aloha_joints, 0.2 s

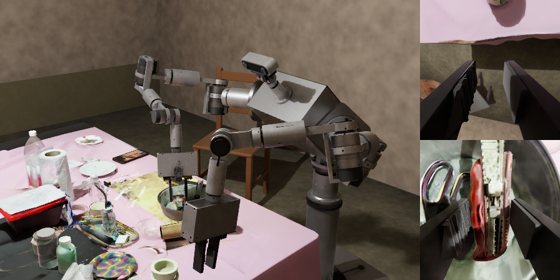R joints 63 53 -20 -98 93 64 19, 615 -133 62, 12 27 -96, 92 -39 1, 43. L joints 104 -39 -139 -69 -102 74 40, 825 428 181, 17 4 -98, -96 -22 -17, 30. Base. Camera 1323 1304 866, -47 -81 -34, -86 50 0
[1.822, -0.674, -2.432, -1.204, -1.777, 1.285, 0.695, 0.42, 1.097, 0.928, -0.343, -1.719, 1.622, 1.124, 0.327, 0.60, 0.000, 0.000, 0.000]

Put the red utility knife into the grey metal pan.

[1.822, -0.674, -2.432, -1.204, -1.777, 1.285, 0.695, 0.40, 1.097, 0.927, -0.343, -1.719, 1.622, 1.124, 0.327, 0.48, 0.000, 0.000, 0.000]
